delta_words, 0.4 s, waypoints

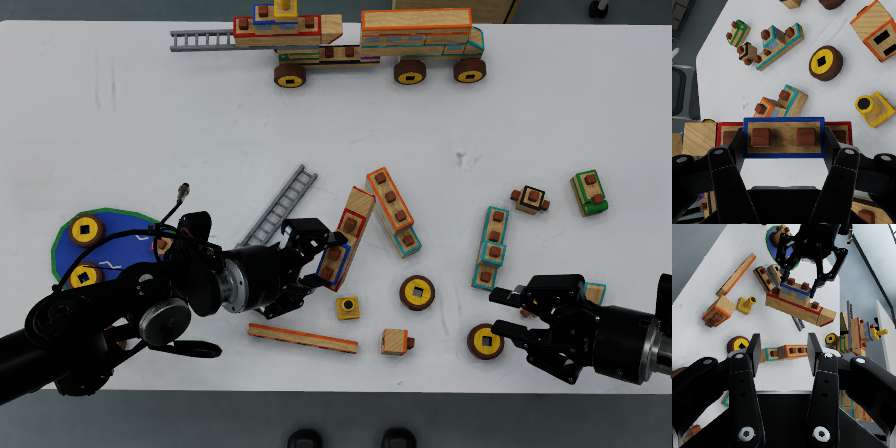R 193 787 105, -81 49 31, -16 -70 69, 46. L -5 875 187, 74 60 30, -30 70 -65, 64. Camera 1005, 0 97 26, 100 0 0

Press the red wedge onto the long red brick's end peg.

R tipaway 0 close 1 L right 15 down 18 away 14 tipnear 16 ccw 19 close 40
